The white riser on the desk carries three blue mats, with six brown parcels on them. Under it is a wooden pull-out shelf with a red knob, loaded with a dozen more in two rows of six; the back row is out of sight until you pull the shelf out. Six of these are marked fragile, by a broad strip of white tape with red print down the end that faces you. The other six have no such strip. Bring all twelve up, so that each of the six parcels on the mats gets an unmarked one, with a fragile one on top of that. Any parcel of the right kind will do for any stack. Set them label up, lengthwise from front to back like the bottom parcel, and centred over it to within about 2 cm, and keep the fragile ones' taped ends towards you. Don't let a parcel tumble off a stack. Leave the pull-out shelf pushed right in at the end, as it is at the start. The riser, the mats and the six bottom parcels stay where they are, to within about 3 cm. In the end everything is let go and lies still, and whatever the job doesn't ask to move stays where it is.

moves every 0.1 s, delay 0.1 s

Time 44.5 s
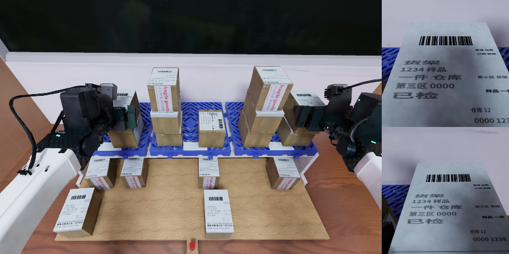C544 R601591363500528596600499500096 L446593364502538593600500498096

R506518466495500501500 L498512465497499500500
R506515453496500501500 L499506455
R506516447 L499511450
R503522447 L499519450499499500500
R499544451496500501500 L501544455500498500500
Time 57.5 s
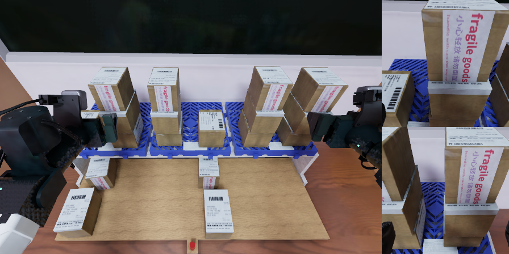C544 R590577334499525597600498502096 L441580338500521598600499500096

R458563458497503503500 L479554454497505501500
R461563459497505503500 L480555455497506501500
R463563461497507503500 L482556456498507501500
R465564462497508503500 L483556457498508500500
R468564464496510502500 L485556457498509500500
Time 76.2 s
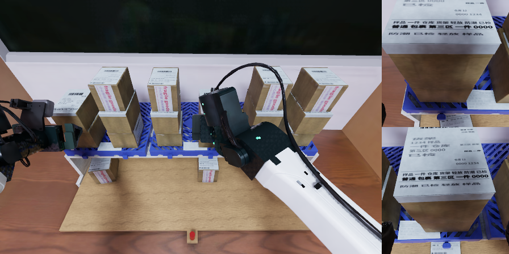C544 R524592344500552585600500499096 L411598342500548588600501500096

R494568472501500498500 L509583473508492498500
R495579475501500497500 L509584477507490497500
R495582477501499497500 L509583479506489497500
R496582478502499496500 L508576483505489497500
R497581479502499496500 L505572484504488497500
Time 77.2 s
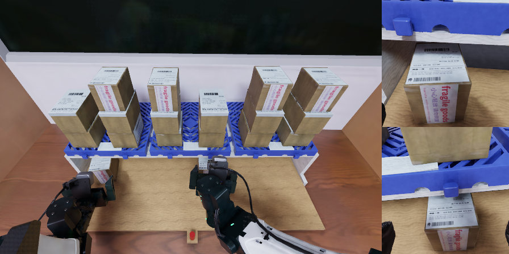C544 R522635335499532595600507498096 L421647332489521597599501511096

R501532499495498491500 L489514508498495500500
R502526496495498493500 L491503505500496501500
R501523496495498494500 L491503505500496501500
R501524496495498494500 L492504504499496501500
R501524496495498495500 L492504504499496501500
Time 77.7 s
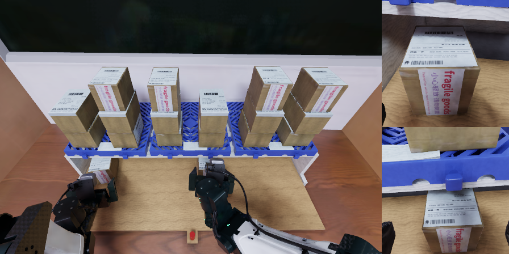C544 R521639336500532595600503499096 L420652334487523596599500513096

R501520497496499496500 L494504502500497501500
R500512498498499498500 L496503501
R499504499 L498503500
R498502499
R498501500
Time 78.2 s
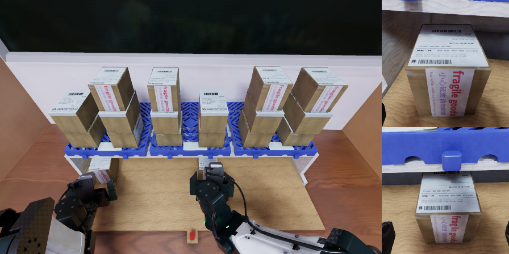C544 R522644335501535594600499500096 L418653334484524596599500517096

hold
hold
hold
hold
R499507506502500500500 L498506508
R499514512504500500500 L496511516
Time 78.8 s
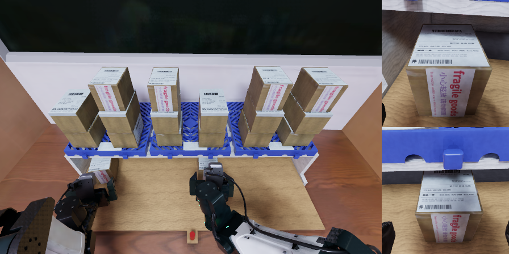C544 R522644335500534594600500500096 L418653335484523596599500517096

R501525518504501498500 L495519523
R504531520504501497500 L495522526
R504531521505500496500 L496524526
R503528521505500496500 L496524525
R501526522505500496500 L497521523
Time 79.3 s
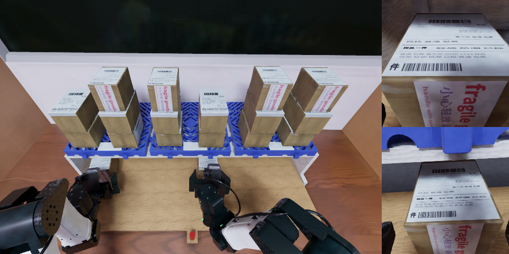C544 R522655343501524597600501499096 L415662346484523596599501516096

R499522524507499498500 L498519521
R497517525507499499500 L499511512
R498517523506499498500 L500506504
R497508516504499499500
R497501510
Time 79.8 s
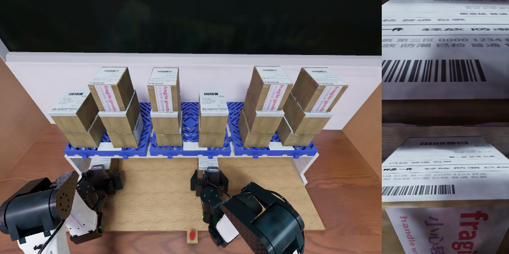C544 R523666350501517598600499499096 L415667352484523596599501516096

R497494507 L501502500
R497492507 L501502500
R497493507
R498495505
R499497503
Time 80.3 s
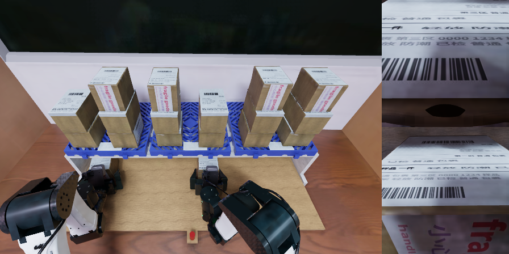C544 R522664352500516599600499500096 L415667352484523596599501516096

hold
hold
hold
hold
R500500500500500500460 L500500500499501500460
R500500500500500500460 L500500500499501500460
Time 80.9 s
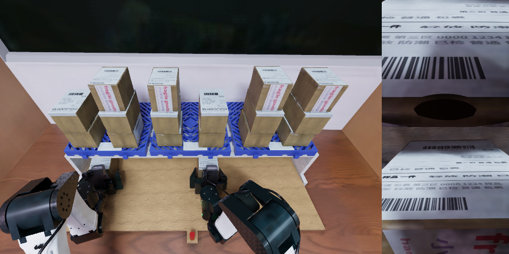C544 R522664352500515599600499500087 L415667352484523596599501517087

R500501500500500500460 L500500500500501500460
R500501500500500500460 L500500500500500500460
R500493495500500500460 L500493494499501500460
R500485489499500500460 L499485489499502500460
R501481472 L501481472499505500490
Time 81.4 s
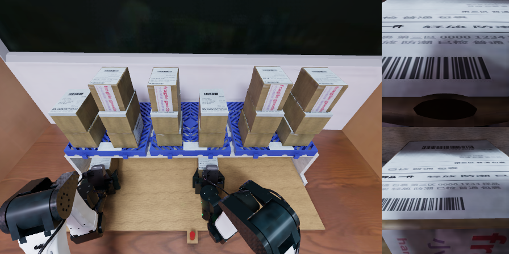C544 R522664352500516599600499500076 L415667351484525595599500516075

R502477455499500500490 L501478456499507500490
R501473447 L498474448501508500490
R500468446502500502490 L499469448502509501490
R502462452503501504490 L502463454504510503490
R504456458505503506490 L505456461507511505490
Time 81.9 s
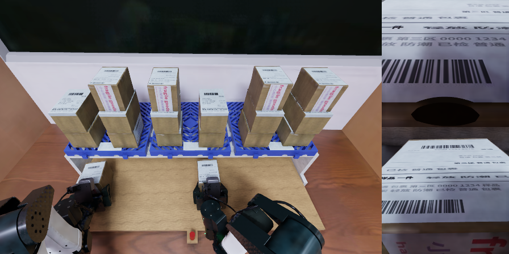C544 R522661332497523597600492505076 L413664330490534593599496513075

R505442460507504507490 L505444466509512506490
R506434458507504507490 L505438465508511505490
R507419463508505508490 L505424470510510507490
R508408469509506509490 L505415477513510508490
R508402478510506510490 L504406486514510509490
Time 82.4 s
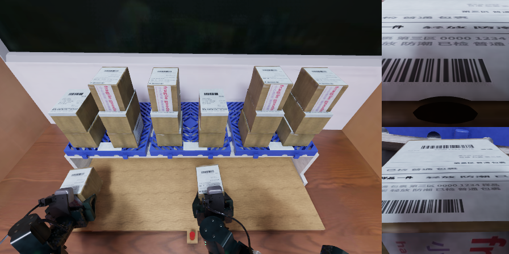C544 R522641316496525597599488507076 L413646314496534594599491507075

R505395487512506512490 L500396494514508510490
R503390496512506513490 L499387501515507511490
R503392499511505511490 L499387504515506511490
R504394504510504510490 L499391508513505509490
R505395508509503508490 L499395510512503508490
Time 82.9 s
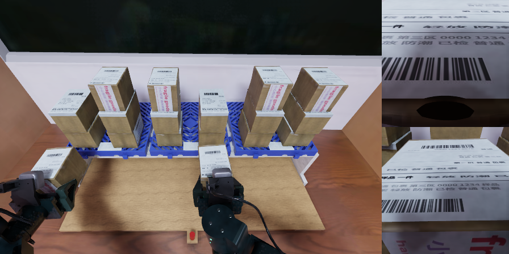C544 R521607315497518598600492504076 L412612315500527596600494502075

R506397515509503508490 L499397518511502507490
R508400523509503507490 L499403524509502505490
R505413536507502505490 L499412535507501503490
R502424544504500503490 L497418542506499503490
R500438555503499503490 L497430554504499503490
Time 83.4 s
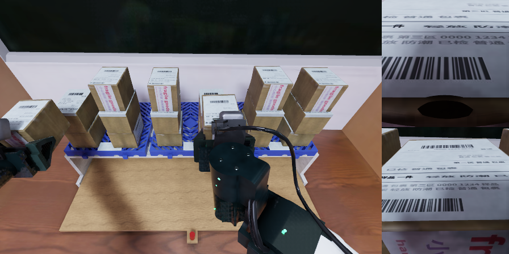C544 R523575326502513599600495499076 L410581326502521598600497499075

R499447560503497504490 L495440561503498503490
R499461560502497504490 L494457563502498503490
R498472558502497504490 L493468560502497503490
R497484548502497504490 L494481551502497504490
R498491541503497504490 L496488544503498504490
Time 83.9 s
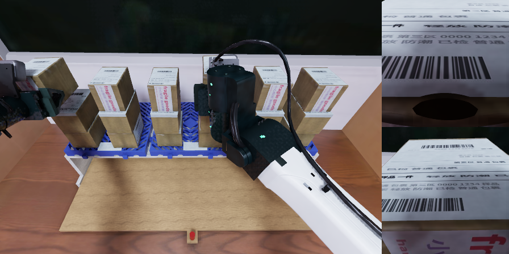C544 R523565355503518598600495497075 L409569354503526597600496498075

R499500525503497504490 L498498529503498504490
R500504514505498504490 L499504518504499503490
R501504503506499504490 L500504507506499504490
R502512497503499502490 L501510500505499503490
R504514494 L502516496
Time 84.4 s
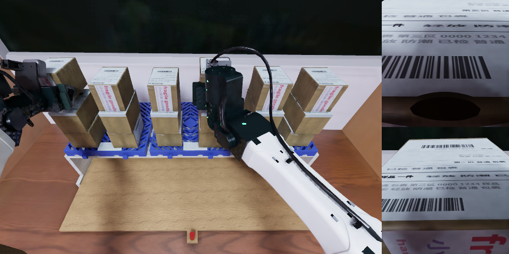C544 R522574367501518598600497500075 L407576366502527596600498499075

R506505491504500503490 L504509494504500502490
R507499490503500502490 L505500492503500501490
R507497490 L505498492
R506496491 L505497492
R506496492 L505497492
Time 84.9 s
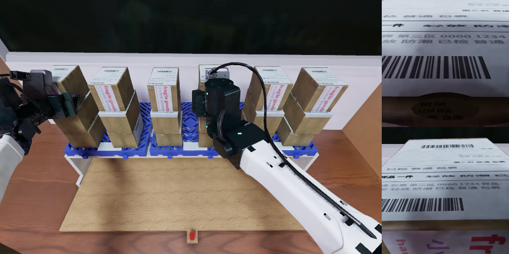C544 R521578367500516599600499501076 L406581367501525597600499499075

R506496492 L505496493
R506496492 L505497493
R506496493 L504497495
R505497496 L503497496
R503496498 L502497498
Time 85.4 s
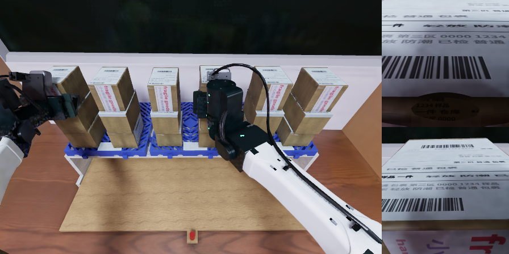C544 R522578365499516599600499501076 L407581365500525597600500500075

R503496499 L502497499
R502496499 L502497499
R502496499 L502497499
R502496499 L501497500
R502496499 L501497500
R502496499 L501497500
R502497500 L501497500
R501497500 L501497500
R501497500 L501498500
R501497500 L501498500
R501497500 L501498500
R501497500 L501498500
R501497500 L501498500
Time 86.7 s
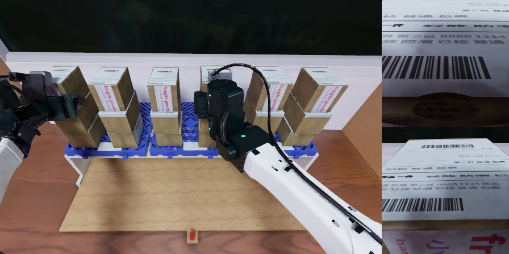C544 R523578365500516599600498500076 L408581365501525597600499500075

R500497500 L501498500
R500498500 L500498500
R500497500
R500497500
R500498500
R499497500501500500522 L500498500501500501522
R500497500501500500522 L500498500501500501522
R500498500501500500518 L500498500501500501518
R497503501 L498503501
R493508492 L496507490
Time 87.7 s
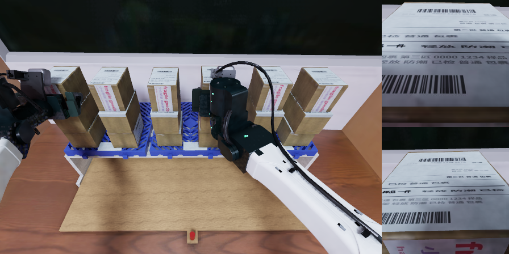C544 R524575364501514599600500499096 L408578364501523597600500499096

R492509482 L496508478
R492510466 L497507459
R491511455497499499500 L493504446
R489521448496497499500 L492504447
R489533447493496499500 L493508455
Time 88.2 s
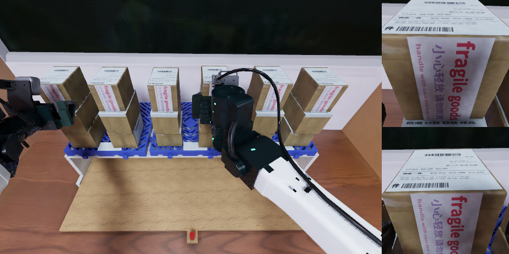C544 R524574351500513599600499500096 L409576348501520598600500500096

R486554449489494499500 L494514475496501500500
R482567451487492499500 L494518490495501499500
R480577453485491498491 L494519499496500499500
R479581455484490498491 L492518500496499499500
R479580456484489498487 L491517500496499499500
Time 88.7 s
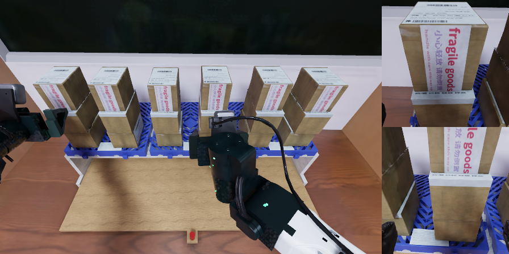C544 R520590332492523597600498509090 L409576342502520598600500498096

R480580456484489498491 L491515500496499500500
R479581456483488498488 L492514500497499499500
R479582455483488498492 L495512501497499499500
R479583454483487497489 L496509502
R480582454483487497492 L497505502
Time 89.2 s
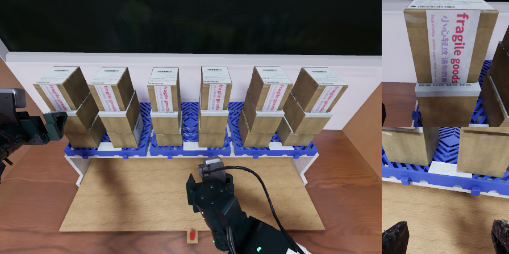C544 R513621313480542588597497524068 L408578342502522597600500498096

R481580454484487497489 L498504502
R482581454484488497492 L498502501
R484585457484489495500
R487590460484490494500
R494583470488493494500
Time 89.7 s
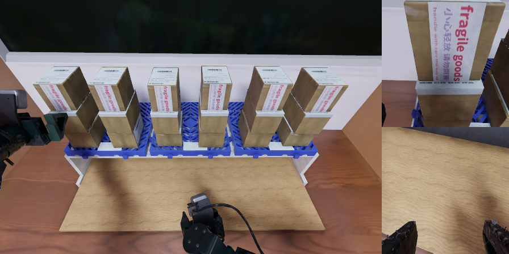C544 R506646299468554578593500538058 L407580342502523597600499498096

R500573478490495495500
R504561484492497495500
R506555486493497494500
R506542486494497494500
R507532486494497494500
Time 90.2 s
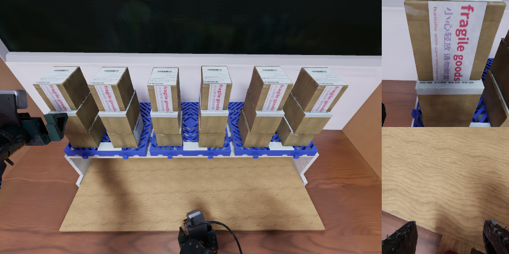C544 R504662297467557575592501540058 L407580342502524597600499498096

R506523487495497495500
R505521487495497496500
R505522487495497496500
R505522487495497495500
R505518490496498496500
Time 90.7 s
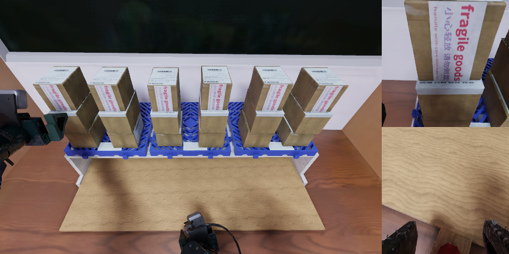C544 R505666296467559574591500541058 L407580342502524597600499498096

R502509494497499498500
R502505497
R501503498
R501502499
hold
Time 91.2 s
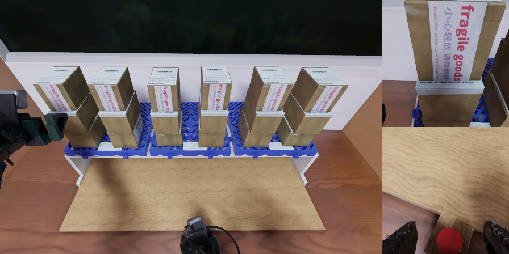C544 R506669294467561572591500542058 L407580342502524597600499498096

hold
hold
R500500499500500500460
R500500499500500500460
R500500498500500500472
R501500498500501500488
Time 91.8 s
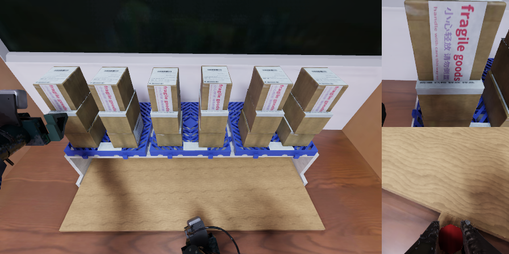C544 R506669293467562571591500542020 L407580342502524597600499498096

R501499499501501500489
R501499499501501500489
R501499506
R501500514
R500500531
R499500546
R498500560
R498500567
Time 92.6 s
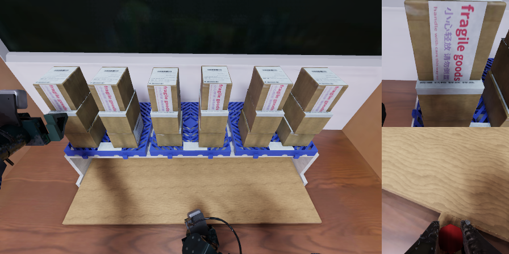C544 R506669303467561572591500542020 L407580342502524597600499498096

R498500570
R498500571
R498500564
R498500558
R498500545
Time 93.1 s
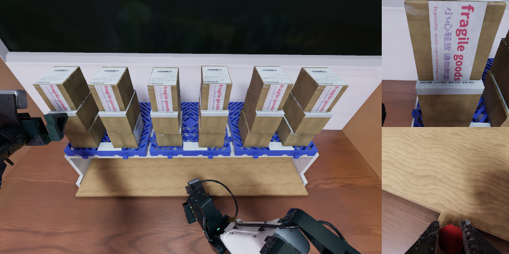C544 R505669327468562572591500541020 L407580342502524597600499498096

R499500536
R499500523
R499501515
R499501511
R499501510
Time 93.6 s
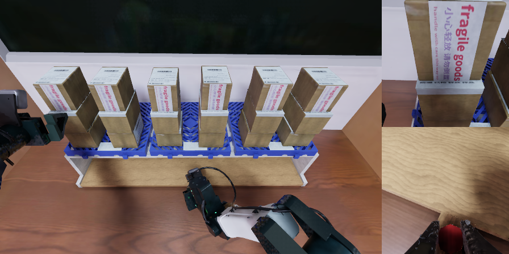C544 R505669335468562572591500541020 L407580342502524597600499498096

R500501510
R500501510
R499500510500499500538
R500500510500499500538
R500498510501499500522
R499491510
R500485503
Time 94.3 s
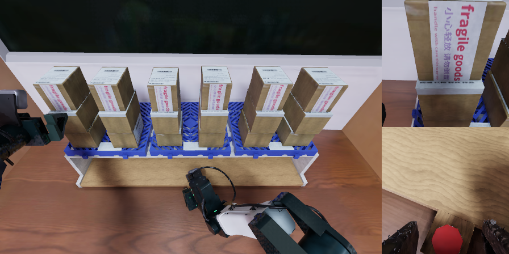C544 R506671336468563570591500541056 L407580342502524597600499498096

R503483495
R507471485
R510457478502500502500
R512451473503500502521
R512453470503500502521
